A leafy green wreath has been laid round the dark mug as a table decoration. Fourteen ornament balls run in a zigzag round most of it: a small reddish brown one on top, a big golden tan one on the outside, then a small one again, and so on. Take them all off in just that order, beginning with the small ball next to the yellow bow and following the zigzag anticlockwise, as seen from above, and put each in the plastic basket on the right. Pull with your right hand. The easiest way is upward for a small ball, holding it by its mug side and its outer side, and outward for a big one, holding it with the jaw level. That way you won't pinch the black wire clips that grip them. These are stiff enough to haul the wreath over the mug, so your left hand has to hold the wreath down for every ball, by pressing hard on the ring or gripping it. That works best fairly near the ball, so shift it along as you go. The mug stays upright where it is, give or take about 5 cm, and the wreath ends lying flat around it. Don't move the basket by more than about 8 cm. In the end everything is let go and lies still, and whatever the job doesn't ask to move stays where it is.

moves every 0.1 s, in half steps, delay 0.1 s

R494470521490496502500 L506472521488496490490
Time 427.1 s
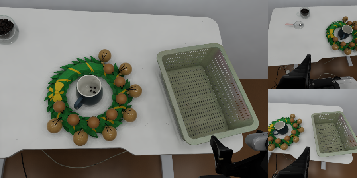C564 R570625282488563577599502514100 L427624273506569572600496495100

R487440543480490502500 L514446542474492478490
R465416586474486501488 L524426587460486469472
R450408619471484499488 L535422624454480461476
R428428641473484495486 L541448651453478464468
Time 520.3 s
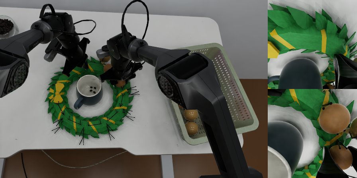C564 R513704348500600500592500539038 L482704363532595503543483589000

R504506499500500500463 L481572461487502508500
R504506497498500500463 L481572461488504510500
R500494500 L481572461488504510500
R498480502 L481572461488502510500
R500456500 L481572461487502508500
R500432500 L481572461487502508500
R515408503501506504490 L481572461488504510500
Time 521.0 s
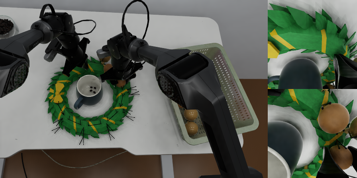C564 R513703348500600500592500539037 L482704363532595503543483589000

R529388505503512508490 L481572461488504510500
R568388516505530515490 L484556470491502508500
R603400520504546520490 L490542479493502505500
R633424525503562526490 L496530487496500503500
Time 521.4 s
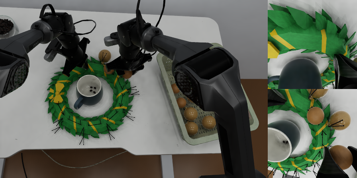C564 R520687350496600502595503531037 L482704363532595503543483589000

R646444531503568528490 L499518494498500502500
R648472532501566528490 L499520494
R648492532499562529490 L499522492
R627516530499552527490 L499522492
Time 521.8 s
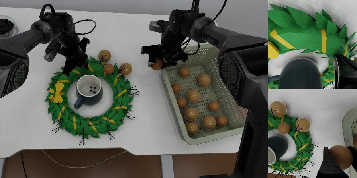C564 R544680355484599507598516493037 L482704363532595503543483589000

R610530525499544527490 L497522492
R572560517498534523490 L499522492
R544586508498528521490 L499522492
R516604501497518515490 L499522492
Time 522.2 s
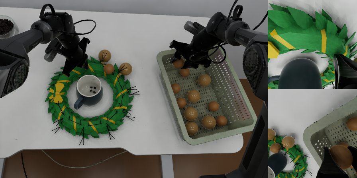C564 R562686360474596513590529468037 L482704363532595503543483589000

R500610498498512511490 L499522492
R491592497499506506490 L499522492
R491572497 L499522492
R494538499 L499522492
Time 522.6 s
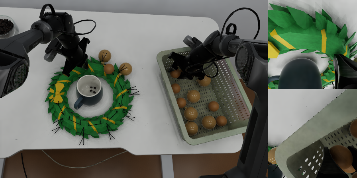C564 R563703359470595513586533461037 L482704363532595503543483589000

R494514501 L499522492
R494500501 L497522492
R492498501 L499522492
R492498501 L499522492
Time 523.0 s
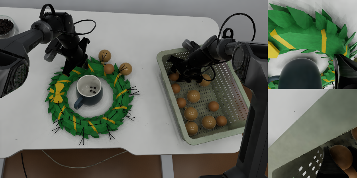C564 R563706359470594514586533460037 L482704363532595503543483589000

R494498501 L499522492
R494498501 L499522492
R496498501 L499522492
L499522492
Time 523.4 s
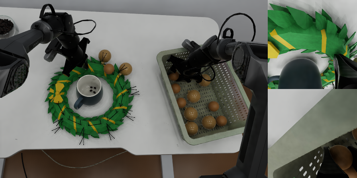C564 R563706359470594514586533460037 L482704363532595503543483589000

L497522492
L499522492
L499522492
L499522492
L499522492
L499522492
R500498500500500500514 L499522492
R500496500500500500513 L497522492
R502464500500500500511 L497522492
R506430499 L499522492
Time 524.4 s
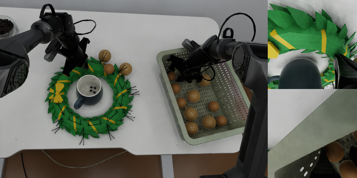C564 R563706360470594514586533461049 L482704363532595503543483589000

R504394499498506498500 L499522492
R503374493495508495500 L499522492
R477386488490516488508 L497522492
R453404486485520482508 L497522492
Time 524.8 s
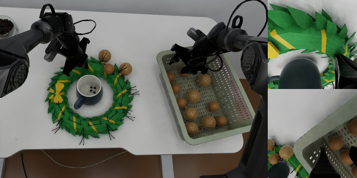C564 R563690361471595515585533458051 L482704363532595503543483589000

R404430489481528475513 L499522492
R372446491481536471509 L499522492
R359480495485546472508 L499522492
R359510497489552474500 L497522492
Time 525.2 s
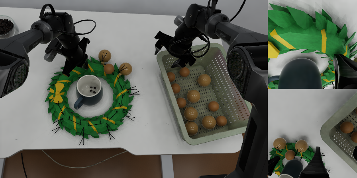C564 R546679361485598510581518444065 L482704363532595503543483589000

R378548498493548481500 L499522492
R394566501496538487500 L499522492
R419562504499524492500 L499522492
R440552505499516494500 L499522492
